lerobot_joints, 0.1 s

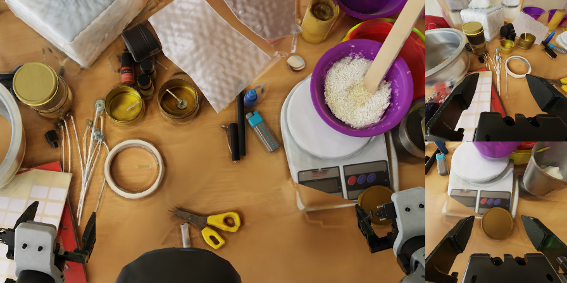R joints 9 -17 -39 -28 -8 47 63, 185 -301 37, 69 14 -71, 19 -98 -2, 82. L joints -17 114 -91 -45 -48 -51 39, 183 196 110, 85 -20 -48, -24 -97 -1, 81. Camera 105 -20 954, 21 -1 -98, -4 -100 0
{"right_j1.pos": 9.0, "right_j2.pos": -16.6, "right_j3.pos": -38.8, "right_j4.pos": -27.6, "right_j5.pos": -7.8, "right_j6.pos": 46.6, "right_j7.pos": 63.1, "right_grip.pos": 100, "left_j1.pos": -17.0, "left_j2.pos": 113.6, "left_j3.pos": -91.3, "left_j4.pos": -44.7, "left_j5.pos": -48.2, "left_j6.pos": -51.4, "left_j7.pos": 38.6, "left_grip.pos": 99}

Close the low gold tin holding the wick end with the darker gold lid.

{"right_j1.pos": 8.8, "right_j2.pos": -14.5, "right_j3.pos": -36.9, "right_j4.pos": -21.3, "right_j5.pos": -8.4, "right_j6.pos": 39.2, "right_j7.pos": 60.8, "right_grip.pos": 100, "left_j1.pos": -17.0, "left_j2.pos": 113.6, "left_j3.pos": -91.3, "left_j4.pos": -44.7, "left_j5.pos": -48.2, "left_j6.pos": -51.5, "left_j7.pos": 38.6, "left_grip.pos": 100}
